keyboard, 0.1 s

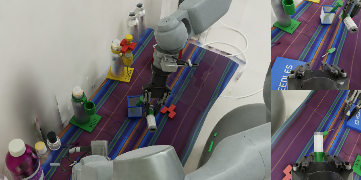R 49 979 672, -18 92 -36, -97 -23 -9, 25. L -66 1013 519, 10 83 55, 99 -10 -2, 28. Camera 1068, 0 78 62, 100 0 0

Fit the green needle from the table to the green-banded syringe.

R> d1 r6 w4 k2 e3 j1 x25 L> d3 f1 w3 i1 e4
